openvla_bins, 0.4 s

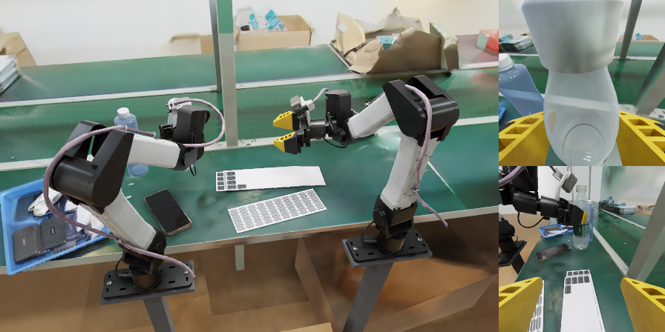R 81 -96 1007, -99 8 10, 3 -64 77, 87. L -199 -109 999, -34 -38 86, 94 -19 28, 60. Camera 754, 0 -77 -64

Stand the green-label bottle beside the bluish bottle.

128 128 128 128 128 128 238 97 133 134 127 96 102 134
